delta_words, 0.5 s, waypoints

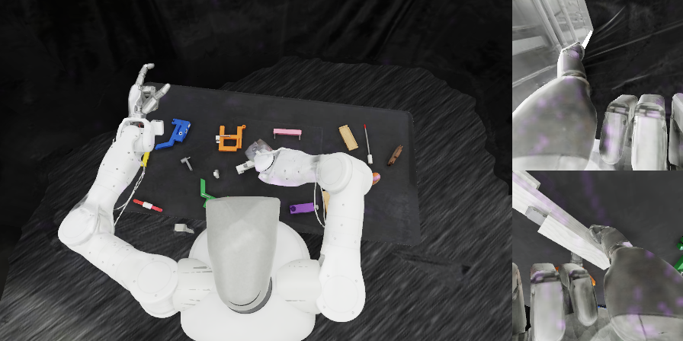R -3 1235 420, 16 99 6, 36 0 -93, 22, tips -43 -80 197, -42 -111 198, -24 -78 98, -3 -82 92, 18 -87 80. L -314 905 593, 80 -15 59, -56 19 81, 95, tips -58 42 199, -60 154 197, -25 75 101, -5 78 96, 15 80 86. Camera 1288, -1 96 30, 100 1 0

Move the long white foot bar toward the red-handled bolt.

R right 35 down 2 away 14 ccw 25 close 22t500500500 L right 0
